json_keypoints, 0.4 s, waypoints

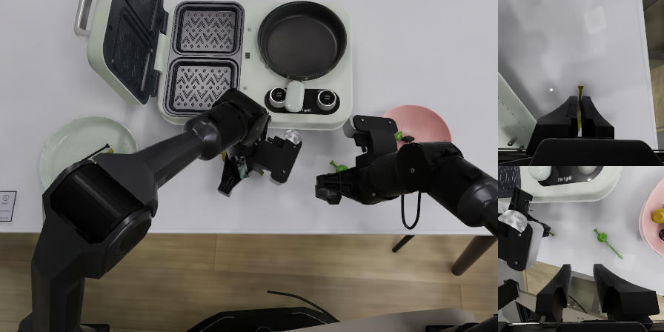R 241 -117 82, 16 37 -92, 8 -93 -36, 35. L 307 30 18, -1 -1 -100, -88 47 0, 2. Camera 2 -4 857, 34 4 -94, 0 -100 -4
{"right": {"points": [221.5, -161.3, 191.5, 238.6, -91.4, 91.5, 242.8, -143.0, 71.5]}, "left": {"points": [308.3, 32.2, 138.4, 297.4, 35.6, 18.4, 316.7, 25.3, 18.4]}}

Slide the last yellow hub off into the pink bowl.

{"right": {"points": [221.2, -161.3, 191.3, 238.2, -90.9, 91.5, 242.5, -143.5, 71.2]}, "left": {"points": [311.9, 38.0, 155.1, 296.5, 32.0, 35.8, 316.3, 29.5, 35.1]}}
